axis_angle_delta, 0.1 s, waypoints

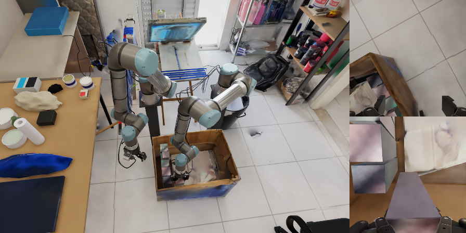R -504 119 -411, -13 3 -99, 0 -100 -3, 63. L -421 398 -106, -1 0 -100, 48 88 0, 87. Camera -1037 220 1119, 60 -7 -79, -12 -99 0

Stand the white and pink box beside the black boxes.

right position: -1.2 1.3 -2.6; rotation: 0.69 -0.69 0.23 0.2; gripper: 2.3
left position: 0.0 0.0 0.0; rotation: -0.08 -0.77 0.63 0.9; gripper: 8.8
